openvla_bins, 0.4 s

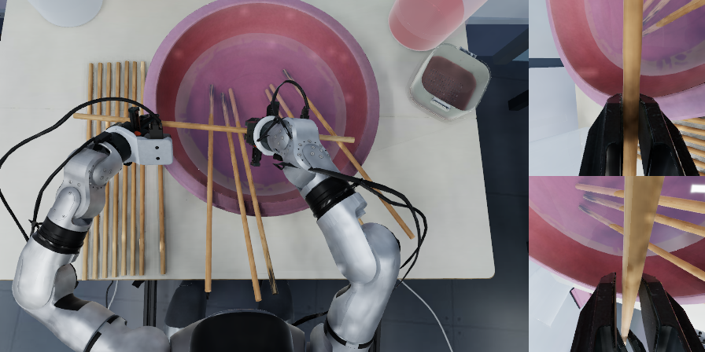R -29 -85 683, -43 -20 88, -9 98 18, 15. L -200 -102 681, 34 -52 79, -9 81 57, 9. Camera 859, 7 -21 -97

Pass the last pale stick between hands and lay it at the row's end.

129 128 127 128 129 129 111 128 128 128 128 128 128 0
